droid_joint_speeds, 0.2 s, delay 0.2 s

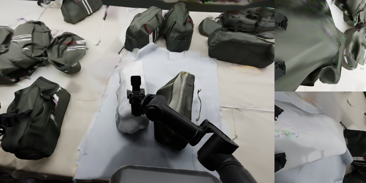R joints -47 -7 64 -84 -79 30 -64, 556 95 238, 72 13 -68, 16 -99 -1, 45. L joints 29 62 27 -69 51 22 -27, 368 726 199, 71 8 -70, 10 -99 -1, 45. Camera 143 36 957, 49 6 -87, 11 -99 0

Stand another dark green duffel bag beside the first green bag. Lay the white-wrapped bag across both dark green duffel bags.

[-0.25, 0.00, -0.13, -0.06, -0.30, 0.34, -0.04, 1.00, -0.13, 0.09, -0.08, -0.12, 0.08, 0.22, 0.08, 1.00]
